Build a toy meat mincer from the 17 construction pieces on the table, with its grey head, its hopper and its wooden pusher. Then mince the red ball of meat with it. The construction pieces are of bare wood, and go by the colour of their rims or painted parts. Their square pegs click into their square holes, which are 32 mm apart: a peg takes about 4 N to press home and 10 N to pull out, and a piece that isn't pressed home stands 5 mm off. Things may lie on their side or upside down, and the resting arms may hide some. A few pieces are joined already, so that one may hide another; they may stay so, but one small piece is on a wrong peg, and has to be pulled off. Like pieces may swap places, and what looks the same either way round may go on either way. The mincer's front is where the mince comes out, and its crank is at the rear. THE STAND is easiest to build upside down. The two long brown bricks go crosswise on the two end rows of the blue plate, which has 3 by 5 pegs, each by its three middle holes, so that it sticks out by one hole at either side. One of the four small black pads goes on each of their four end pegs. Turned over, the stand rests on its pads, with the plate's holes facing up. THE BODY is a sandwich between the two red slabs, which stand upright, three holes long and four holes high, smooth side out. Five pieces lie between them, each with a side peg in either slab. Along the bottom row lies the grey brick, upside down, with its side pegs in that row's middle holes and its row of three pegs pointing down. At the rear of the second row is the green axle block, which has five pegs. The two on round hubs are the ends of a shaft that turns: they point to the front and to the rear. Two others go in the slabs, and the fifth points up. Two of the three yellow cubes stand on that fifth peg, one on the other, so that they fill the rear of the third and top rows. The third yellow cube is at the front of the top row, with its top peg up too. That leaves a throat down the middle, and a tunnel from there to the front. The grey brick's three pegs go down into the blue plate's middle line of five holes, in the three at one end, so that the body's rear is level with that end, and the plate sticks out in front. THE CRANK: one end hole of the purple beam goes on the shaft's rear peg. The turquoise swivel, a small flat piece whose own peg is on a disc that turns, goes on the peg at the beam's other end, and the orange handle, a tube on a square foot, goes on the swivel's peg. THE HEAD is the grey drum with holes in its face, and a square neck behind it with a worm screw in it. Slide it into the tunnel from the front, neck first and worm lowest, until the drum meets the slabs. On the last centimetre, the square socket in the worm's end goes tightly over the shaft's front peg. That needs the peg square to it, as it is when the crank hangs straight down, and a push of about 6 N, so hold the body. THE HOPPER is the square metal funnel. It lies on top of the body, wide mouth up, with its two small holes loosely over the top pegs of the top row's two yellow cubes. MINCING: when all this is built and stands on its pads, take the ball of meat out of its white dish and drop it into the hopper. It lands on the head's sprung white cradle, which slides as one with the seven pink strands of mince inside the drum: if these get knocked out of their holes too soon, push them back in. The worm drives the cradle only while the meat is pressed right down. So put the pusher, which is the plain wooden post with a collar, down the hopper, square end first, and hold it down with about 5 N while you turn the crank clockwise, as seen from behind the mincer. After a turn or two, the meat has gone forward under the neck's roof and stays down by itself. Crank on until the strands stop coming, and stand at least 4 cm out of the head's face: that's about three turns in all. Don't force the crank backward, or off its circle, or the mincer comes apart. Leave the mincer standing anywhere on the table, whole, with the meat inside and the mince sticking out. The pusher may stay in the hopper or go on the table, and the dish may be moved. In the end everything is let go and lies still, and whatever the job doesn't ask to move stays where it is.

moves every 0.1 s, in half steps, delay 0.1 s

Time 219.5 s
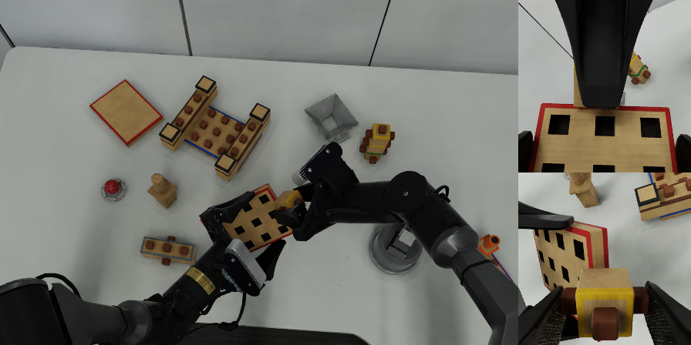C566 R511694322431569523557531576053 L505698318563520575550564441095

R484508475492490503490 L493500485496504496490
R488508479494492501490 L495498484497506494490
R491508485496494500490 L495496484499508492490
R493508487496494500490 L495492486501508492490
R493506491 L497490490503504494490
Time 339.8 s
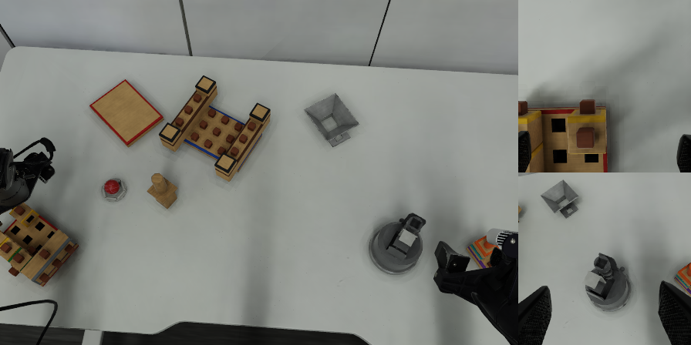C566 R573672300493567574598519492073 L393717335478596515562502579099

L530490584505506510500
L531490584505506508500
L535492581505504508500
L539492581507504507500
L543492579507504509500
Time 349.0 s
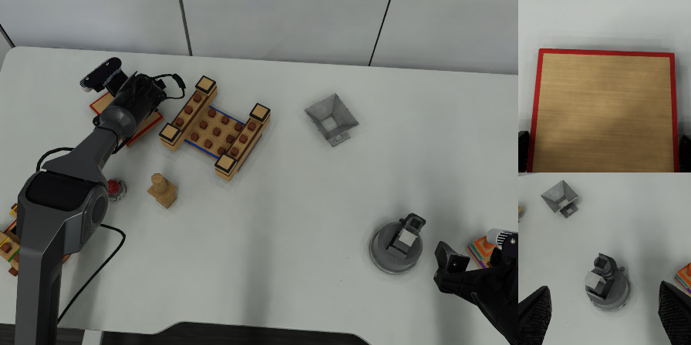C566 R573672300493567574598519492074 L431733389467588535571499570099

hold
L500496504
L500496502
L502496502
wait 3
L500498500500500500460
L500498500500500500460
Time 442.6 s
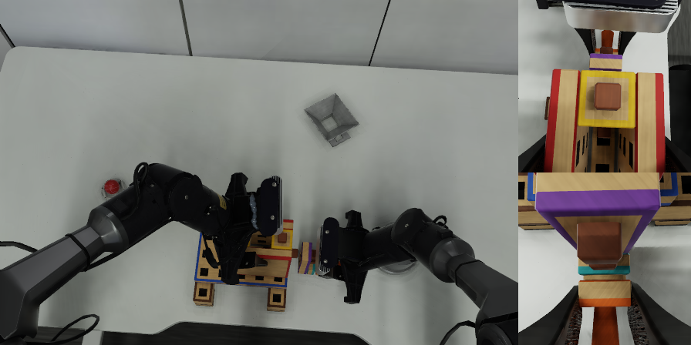C566 R529726305449586501508503600031 L504694306549587497495499400063

L502500500500500500460
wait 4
R498498504
R499498506500498500490
R499498506
R497498506
R497496506
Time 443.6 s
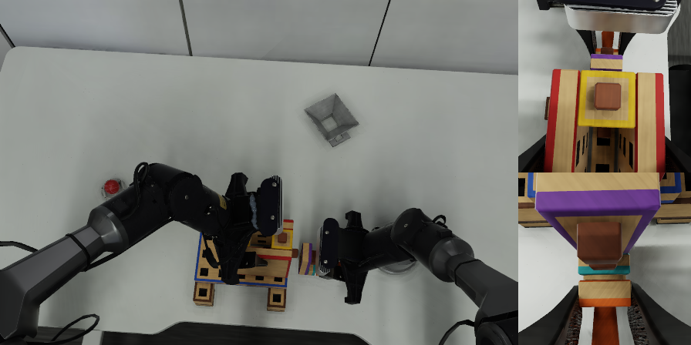C566 R529726305449586501507503600031 L504694306549587497495499400063

R497494506
R496496504
R496496502
hold
hold
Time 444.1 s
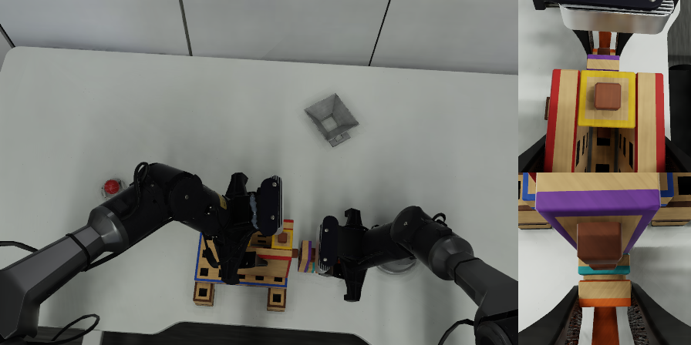C566 R528726306449586501507503600031 L504694306549587497495499400063

hold
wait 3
R496500496500498500490
R491500493500496500490
R487500491500494500490
R489500493
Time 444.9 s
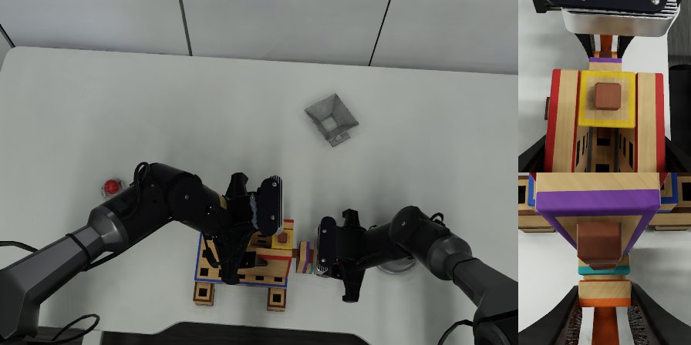C566 R527726305449586500506503600031 L504694306549587497495499400063

R493500495
R498502496
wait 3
R492498499502500502490 L502502498
R486498499 L504506498
R482496502502502502490 L506508495498500500490
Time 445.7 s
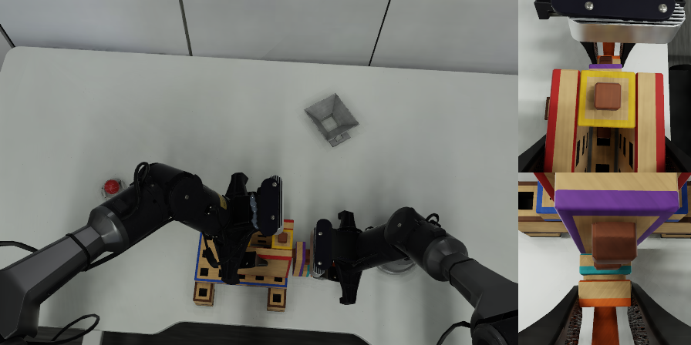C566 R526726304449586499504503600031 L504694306549587497495499400063

R482494504504504504490 L507508493
R478492504504506504490 L509512493
R474492504505506506490 L509514493496500500490
R478490502503506506490 L509514493
R480490500503504506490 L509512493
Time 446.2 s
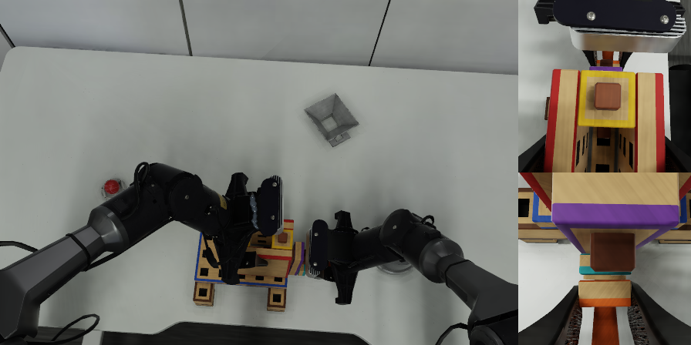C566 R525726305449586502506501600031 L504694306549587497495499400063

R480490496 L509512493
R480490496 L509514493
R480490496 L509512491
R479490494 L509512491
R479490494 L509514491
R479490494 L509512493
R479490494 L509512491
R474486496498500500490 L515508493496500496490
R468482499496500498490 L523506492495498494490
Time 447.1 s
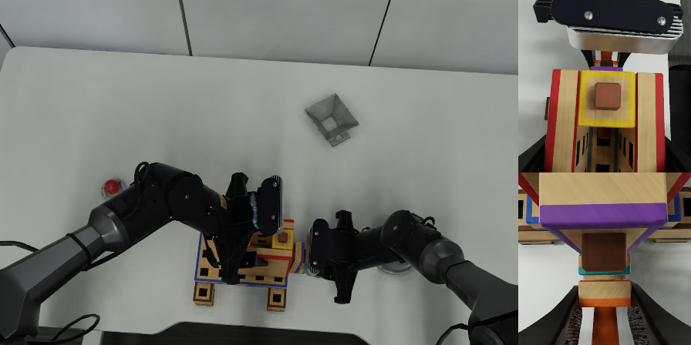C566 R525726305449586503507501600031 L504694306549587497495499400063

R468482499 L521506492495498494490
R470482497 L521506492495498494490
R470482497 L521506492495498494490
R468482497501498506490 L521506492495498494490
R468482497501498506490 L519506492495498494490
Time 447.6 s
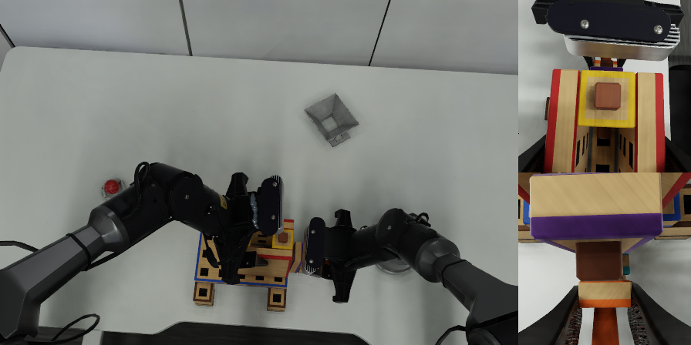C566 R525726305452588502508502600031 L504694306549587497495499400063

R468482497501498506490 L519506492495498494490
R470482497501498508490 L521506492495498494490
R470482497501498508490 L519506492495498494490
R466482499498500504490 L525502492495498492490
R462480499498502500490 L531500489497498490490
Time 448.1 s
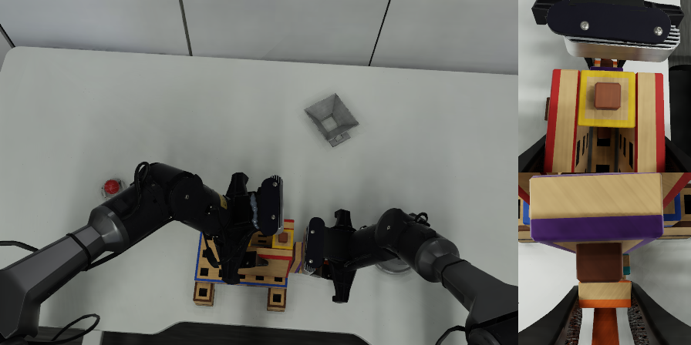C566 R525726305453588502508502600031 L504694306549587497495499400063

R462480501498502500490 L531498489497498490490
R462480499 L531498489497498490490
R462480499 L529500489495498490490
R460480500499500508490 L529500489495498490490
R460480500499500508490 L529500489495498492490
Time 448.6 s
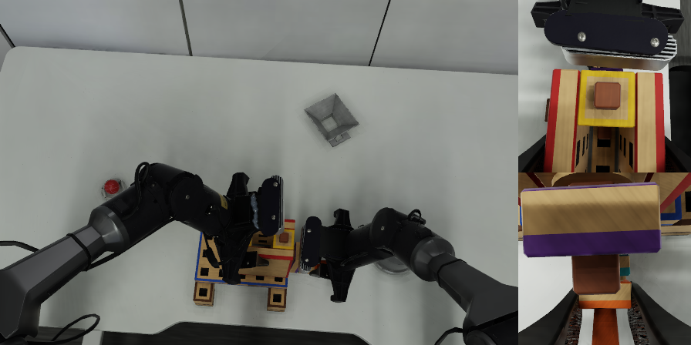C566 R525726305457590502509503600031 L504694306550587497495499400063

R460480500501500508490 L527500490495496492490
R460480502501500508490 L527500490495496492490
R460478502501500508490 L527500490495498492490
R460478502501500510490 L527500490495498492490
R460480502501500510490 L527500490495498492490
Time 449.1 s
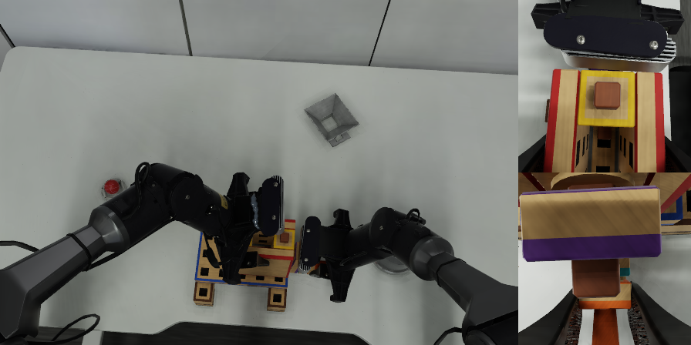C566 R525726305457590501509503600031 L504694306550587497494499400063

R460480502501500510490 L527500490495498492490
R474486500501498506490 L517502492498498496490
R486494497500498502490 L506504495498500500490
R494498497 L502506496500502502490
R500502498500498500490 L496508498500502504490
R498500498500498500518 L496508498
R498500498500500500518 L496506498
R496500498500500500515 L496508498
L496508498
L496506498
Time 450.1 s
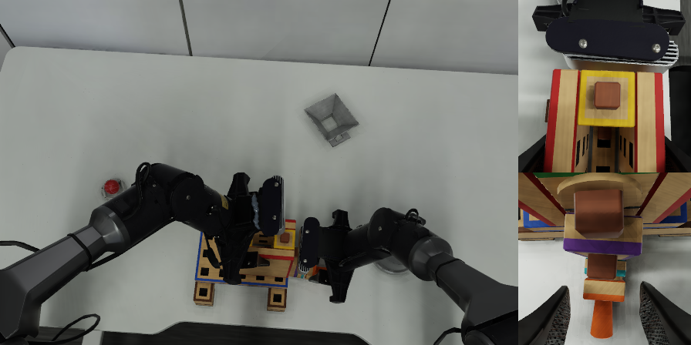C566 R524726305457590500508503600047 L505694306549587497494499400063

L496508498
L496508498
R502486500502500504500 L496508498
R504472500505498510500 L496508498
R504462500505498514500 L496508498
R506456499505498516500 L496508498
R500454498504498518500 L496508498
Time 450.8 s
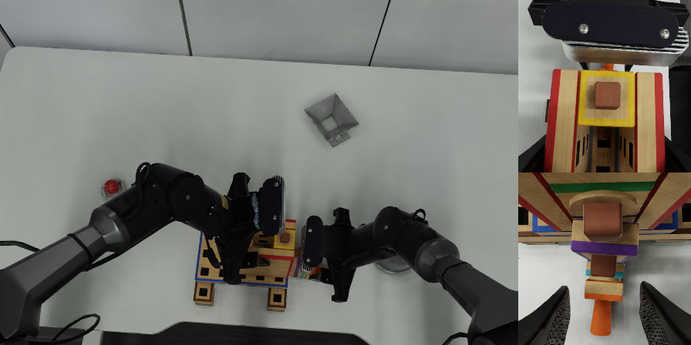C566 R524723305454589502507502600047 L505694306549587497494499400063

R494456497504498518500 L496508498
R490460497502500518500 L496508498
R492472499501500512500 L496508498
R494474499501500510500 L496508498
R494476501503500510500 L496508498
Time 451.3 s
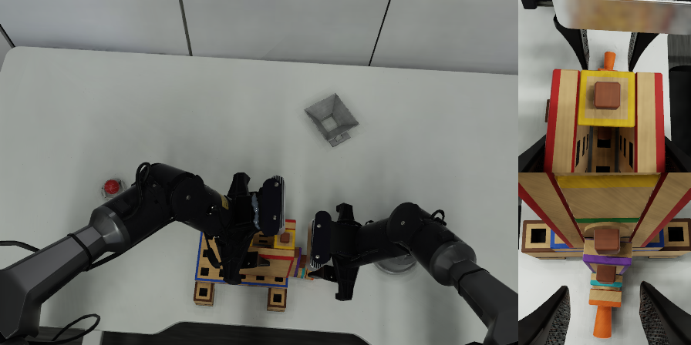C566 R523716305445583502506502600047 L505694306549587497494499400063

R494474503503502510500 L496508498
R494472505503502510500 L496508498
R494474505503502510500 L496508498
R494472505503500510500 L496508498
R495476507505500508500 L496508498
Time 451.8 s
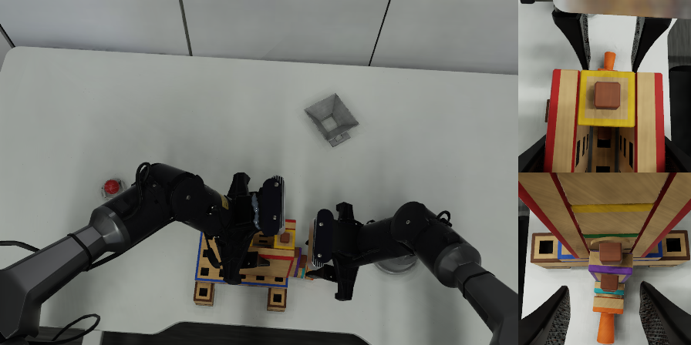C566 R521713304441581502507502600047 L505694306549587497494499400063

R497482506505500506500 L496508498
R499486506 L496508498
R501488506 L496508498
R501488506 L496508498
R501488506 L496506498
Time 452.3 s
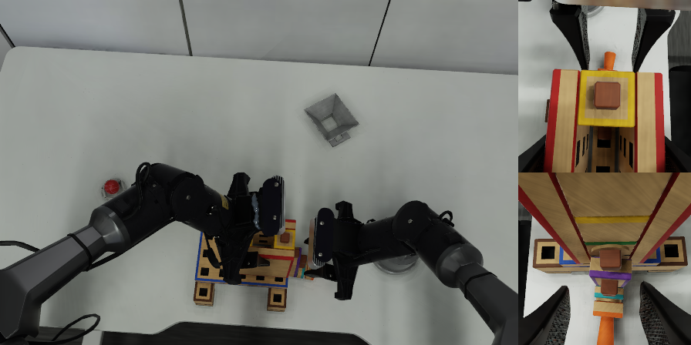C566 R521711305440580503507502600047 L505694306549587497494499400063

R500490504 L496508498
R500494502 L496508498
L496508498
L496508498
L496508498
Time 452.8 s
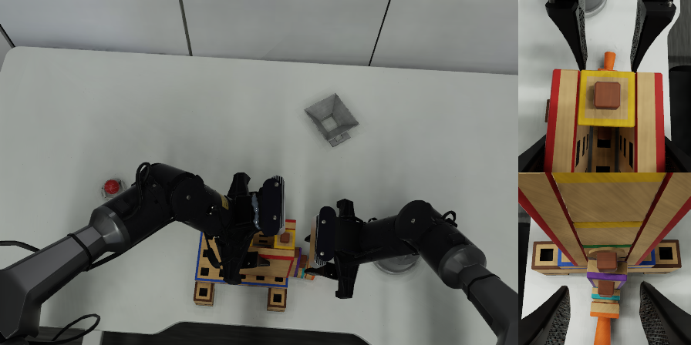C566 R521710305439579504507501600047 L505694306549587497494499400063

L496508498
R494508501500504502500 L496508498
R486516501500506502500 L496508498
R484524501500508502500 L496508498
R486530499500510500500 L496508498
R488532497498508500500 L496508498
R488532497498508498500 L496508498
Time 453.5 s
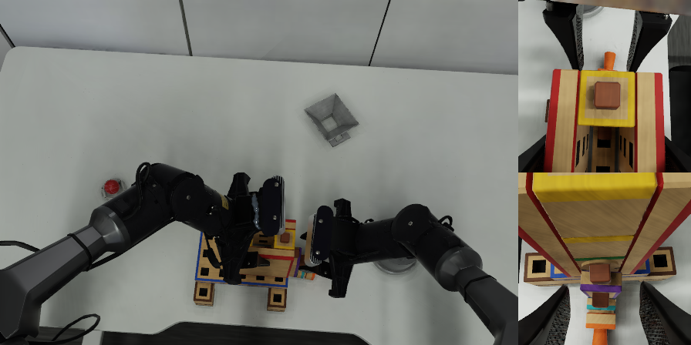C566 R519711306437577508511499599047 L505694306549587497494499400063

R490532497498506498500 L496508498
R490532495498506498500 L496508498
R492530495498506498500 L496508498
R495524492 L496508498
R499520494 L496508498
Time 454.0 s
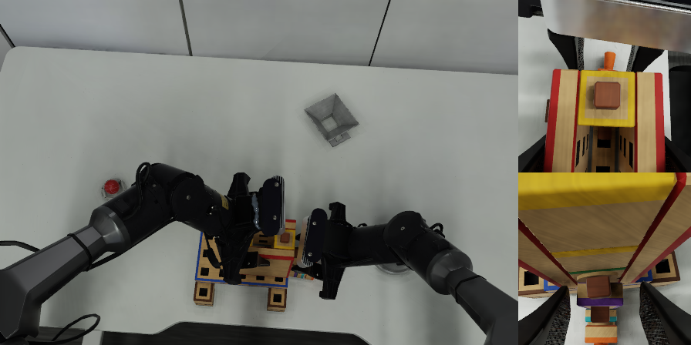C566 R516714307436576511515499599047 L505694306549587497494499400063

R499518492 L496508498
R499518492 L496508498
R499518492496500496460 L496508498
R499514492496500498460 L496508498
R502508496498500498467 L496508498
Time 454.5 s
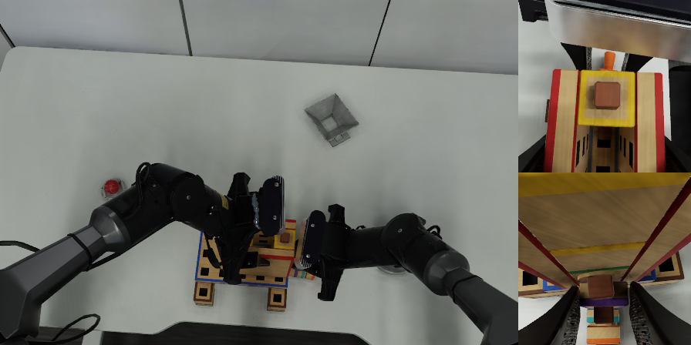C566 R516715307437577511516499599032 L505694306549587497494499400063

R502508496498500498470 L496508498
R502506496498500498470 L496508498
R502506496498500498470 L496508498
R502506496 L496508498
R502506496 L496508498
R502506496 L496508498
R502508496 L496508498
R502506496 L496508498
R502506496 L496508498
R502506496 L496508498
R502506496 L496508498
R514502497500494500490 L496508498
R528496496502488502490 L496508498
R534494493502484504490 L496508498
R536490493502484504490 L496508498
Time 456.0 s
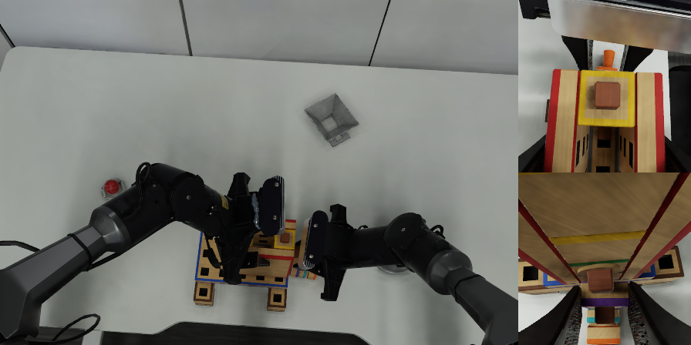C566 R518715306436576510514499599031 L505694306549587497494499400063

R524474494502486502490 L496508498
R514460495500490500490 L496508498
R502452498 L496508498
R496448502 L496508498
R496460502 L496508498
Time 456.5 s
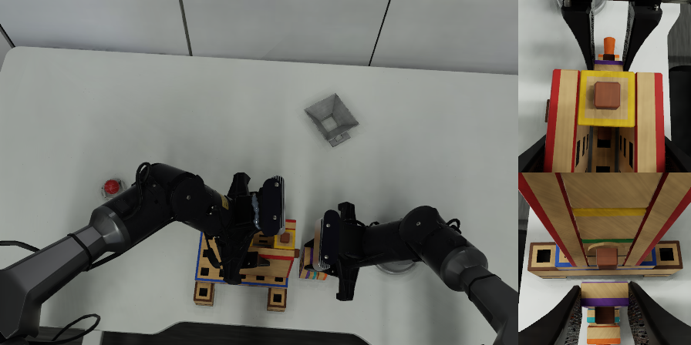C566 R521711305435576505508499600031 L505694306549587497494499400063

R498474502 L496506498
R500482502 L496508498
R500484502 L496508498
R500484502 L496508498
R500484502 L496508498
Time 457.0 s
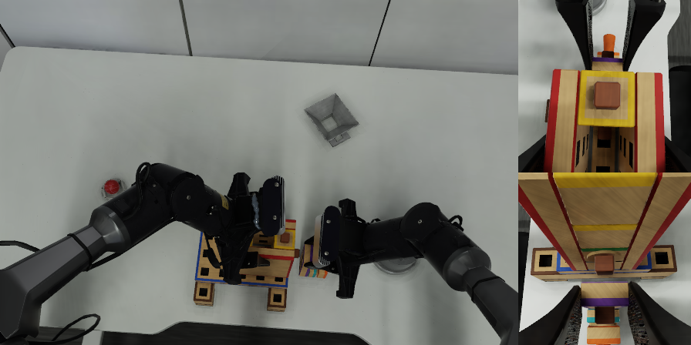C566 R521709305435576506508500600031 L505694306549587497494499400063

R500488502 L496508498
R502492502 L496508498
R502496502 L496508498
L496508498
L496508498
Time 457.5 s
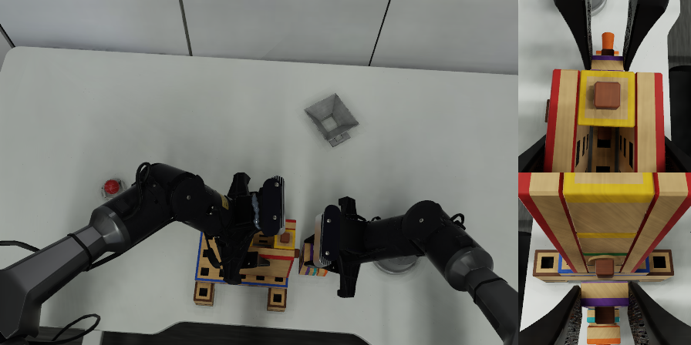C566 R520707305435576505507499600031 L505694306549587497494499400063

L496508498
L496508498
R498500504502502502490 L496508498
R497500506 L496508498
R497500506 L496508498
R497500506 L496508498
R497500506 L496508498
R499500506 L496508498
R499500506 L496508498
R499502506 L496508498
R498502504 L496508498
L496508498
L496506498
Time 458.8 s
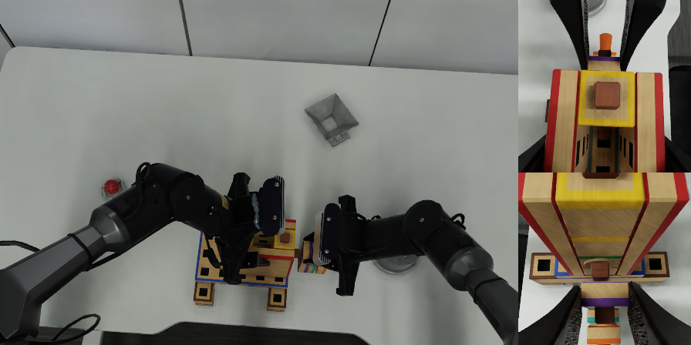C566 R520707306434575507508498600031 L505694306549587497494499400063

L496508498
L496508498
R500502498 L496508498
R498504498 L496508498
R498504498 L496508498
R498504498 L496508498
R498502496 L496506498
R498502496 L496508498
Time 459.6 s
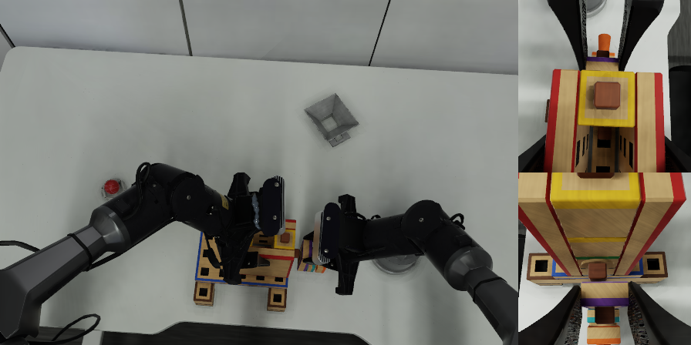C566 R520707307434575507508497600031 L505694306549587497494499400063

L496508498
L496508498
L496508498
L496508498
R502502496 L496508498
R502502496500498500490 L496508498
R502502498 L496508498
L496508498
L496508498
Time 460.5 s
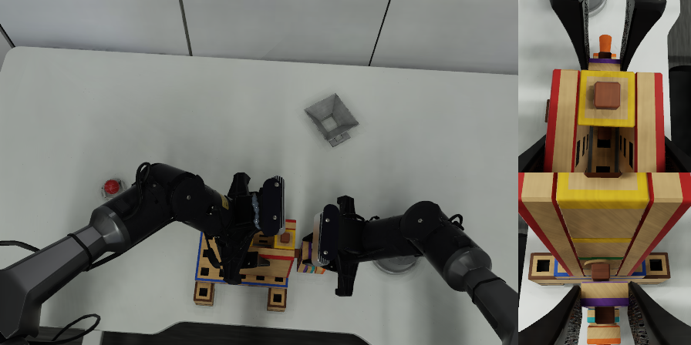C566 R520707306434575507507497600031 L505694306549587497494499400063

L496508498
L496508498
L496508498
L496508498
L496508498
R495500494498498500490 L496508498
R491500491498496500490 L496508498
R491500491 L496508498
R491498491 L496508498
R493498493498496500490 L496508498
R495498494 L496508498
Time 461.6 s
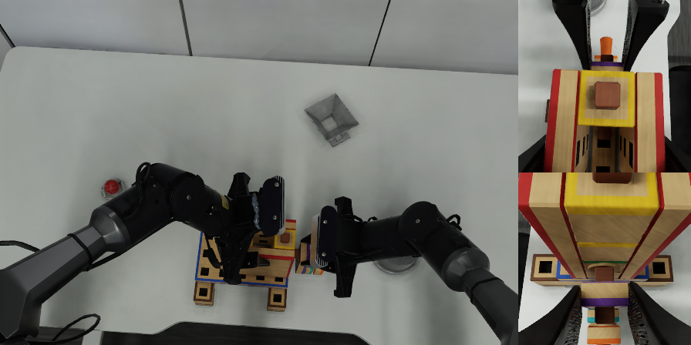C566 R519707306434575506506497600031 L505694306549587497494499400063

R495498494 L496508498
R495498494 L496508498
R495498494 L496508498
R495498494 L496508498
R496498496 L496508498
R496498496 L496508498
R496498498 L496508498
R496498498 L496508498
R496498498 L496506498
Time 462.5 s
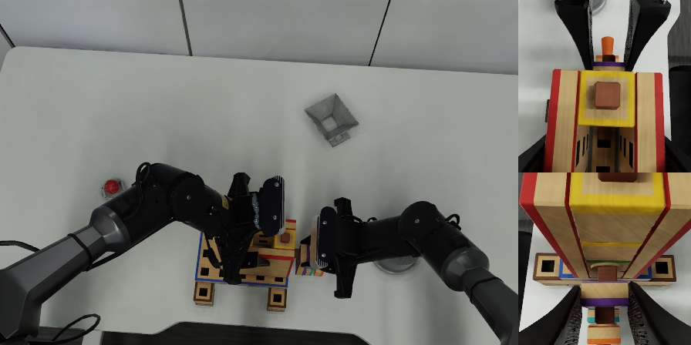C566 R519708305435575505505498600031 L505694306549587497494499400063

R496498498 L496508498
L496508498
L496508498
R506500499 L496508498
R512500501500500500490 L496508498
R514500501 L496508498
R515498507502502500490 L496508498
R519498514502506500490 L496508498
R520498520504508500490 L496508498
R518498519504508500490 L496508498
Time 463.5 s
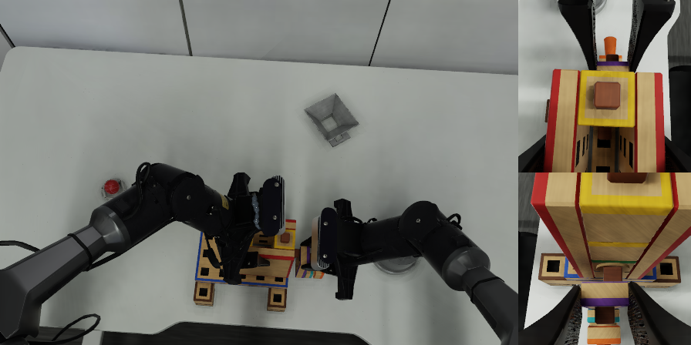C566 R519707304434575503504499600031 L505694306549587497494499400063

R516498519504506498490 L496508498
R510498517504506498490 L496508498
R505500516504506498490 L496508498
R507502513504506498490 L496508498
R509502513504506498490 L496508498
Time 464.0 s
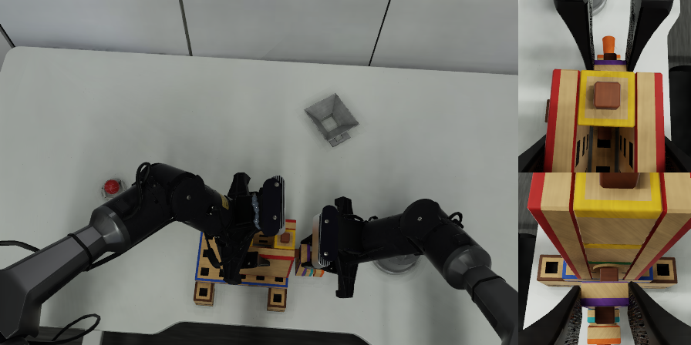C566 R519706305433575503504499600031 L505694306549587497494499400063

R509504513504506498490 L496508498
R509504513504506498490 L496508498
R511504513504506498490 L496508498
R511504513504506498490 L496508498
R509502513504506498490 L496508498
R509502511502506498490 L496508498
R507502505 L496508498
R504502502 L496508498
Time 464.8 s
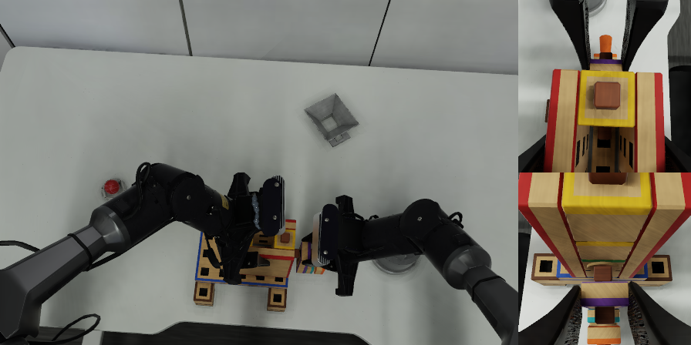C566 R519707306434575505506498600031 L505694306549587497494499400063

L496508498
L496508498
L496508498
L496508498
L496508498
L496508498
L496508498
L496508498
R500500500496500500490 L496508498
R500500500492500501490 L496508498
R500500500494500501490 L496508498
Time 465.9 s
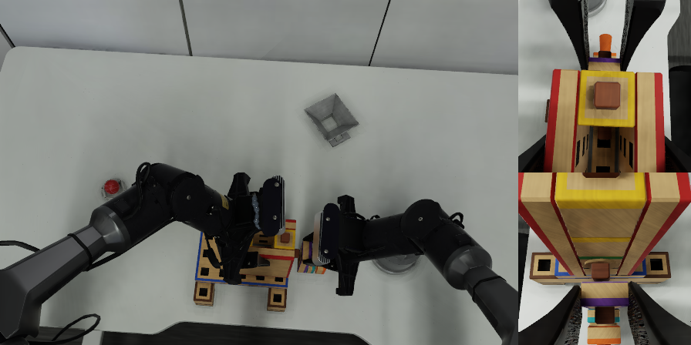C566 R520707306434575506508499600031 L505694306549587497494499400063

L496508498
L496508498
L496508498
L496508498
L496508498
L496508498
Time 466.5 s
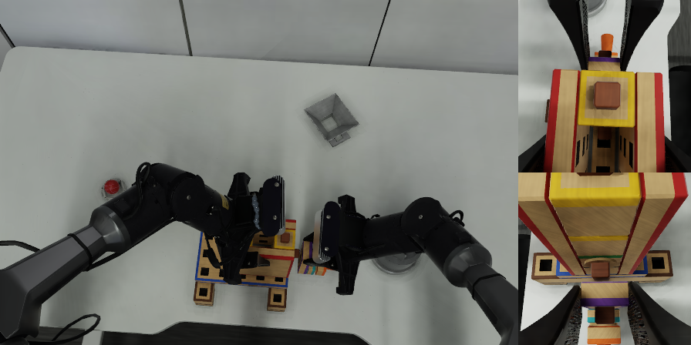C566 R520707306434575505508501600031 L505694306549587497494499400063

L496508498
L496508498
L496508498
R496500496 L496508498
R491500493500496500490 L496508498
R489500491 L496508498
R489500491 L496508498
R489500491500496500490 L496508498
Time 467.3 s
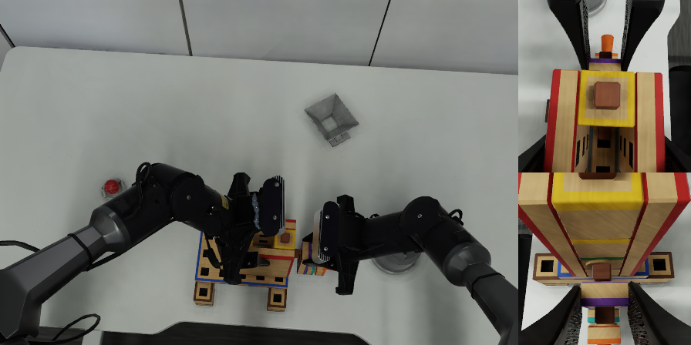C566 R519707306434575503506501600031 L505694306549587497494499400063

R491500493 L496508498
R493500495 L496508498
R496500496 L496508498
R496500496 L496508498
R496500496 L496508498
R496500496 L496508498
R496500496 L496508498
R496500498 L496508498
R496500498 L496508498
R496500498 L496508498
R496500498 L496508498
R504500498 L496508498
R512500499 L496508498
R512500499 L496508498
R514500505498502500490 L496508498
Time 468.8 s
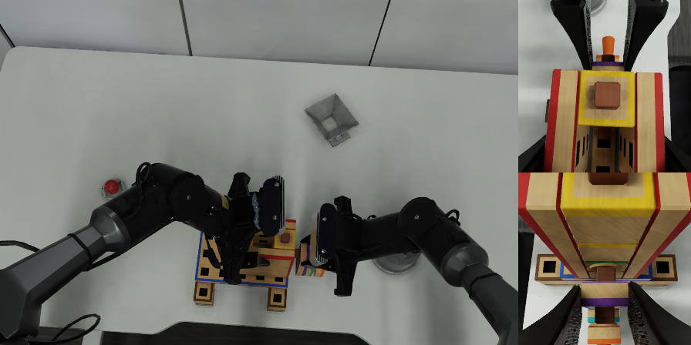C566 R519707305435576503505500600031 L505694306549587497494499400063

R517500509498504500490 L496508498
R517500511 L496508498
R517500513 L496508498
R513500511 L496508498
R507500509 L496508498
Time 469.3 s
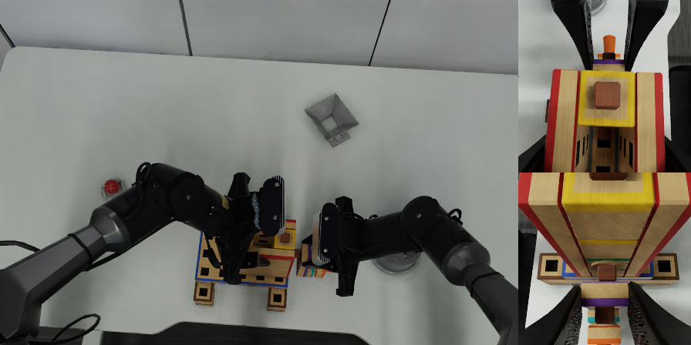C566 R519707305434575502505502600031 L505694306549587497494499400063

R503500508 L496508498
R503500506 L496508498
R503500506 L496508498
R505500508 L496508498
R505500508 L496508498
R505500506 L496508498
R505500506 L496508498
R505500506 L496508498
R505500506 L496508498
R502500504 L496508498
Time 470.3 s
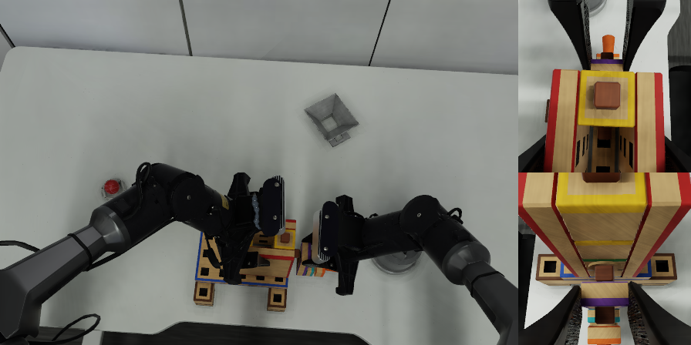C566 R519707306434575503506502600031 L505694306549587497494500400063

L496508498
L496508498
L496508498
L496508498
L496508498
R500500500508502501490 L496508498
R500500500518502500490 L496508498
R500500498516502501490 L496508498
R498498496510500501490 L496508498
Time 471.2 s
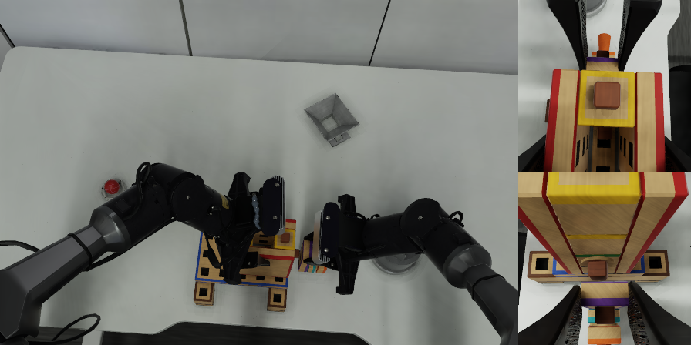C566 R520708307435576507507497600031 L505694306549587497494500400063

R495496494 L496508498
R495496492 L496508498
R495496492 L496508498
R495496492 L496508498
R497498494 L496508498
R498500496 L496508498
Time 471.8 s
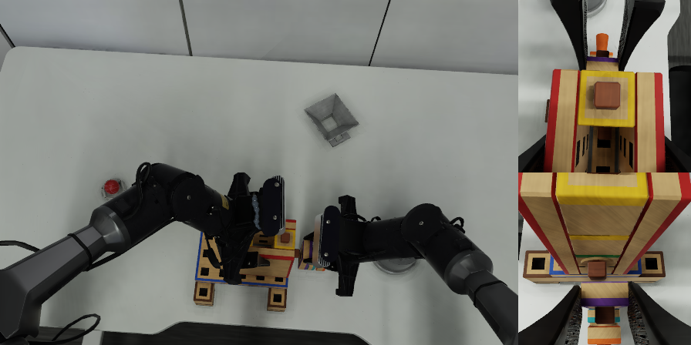C566 R520707307435575509507494600031 L505694306549587497494500400063

L496508498
L496508498
L496508498
L496508498
R496500496 L496508498
R491500493500496500490 L496508498
R489500491 L496508498
R491500493 L496508498
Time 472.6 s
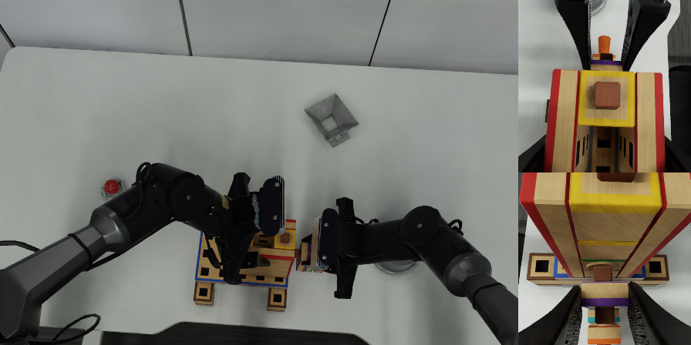C566 R519707306434575509506494600031 L505694306549587497494500400063

R493500495500496500490 L496508498
R495500494 L496508498
R495500494 L496508498
R495500494 L496508498
R497500494 L496508498
R497500494 L496508498
R497500494 L496508498
R497500494 L496508498
R497500494 L496508498
R498500496 L496508498
R498500496 L496508498
R498500496 L496508498
R498500496 L496508498
R500500496 L494508499
L494508499
L494508499
L494508499
L496508498
R492496497498500502490 L498508496
R484494497496502504490 L500510496498500502490
